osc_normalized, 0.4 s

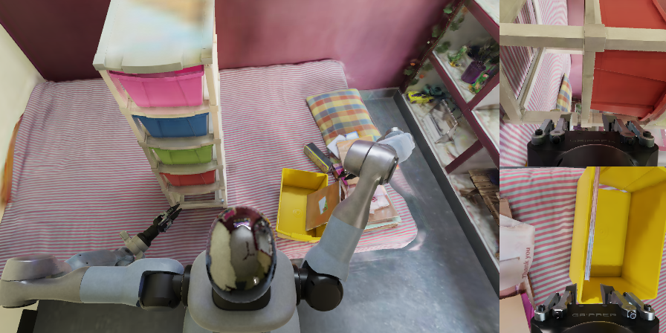R 470 -445 257, 6 36 -93, 5 93 37, 33. L 349 270 209, 76 -65 -3, 6 2 100, 42. Camera -111 -1 1313, 52 -3 -86, -1 -100 2

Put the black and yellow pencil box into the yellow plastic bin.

[0.601, 0.031, -0.391, -0.262, -0.320, 0.429, -0.60, 0.000, 0.000, 0.000, 0.000, 0.000, 0.000, 0.17]
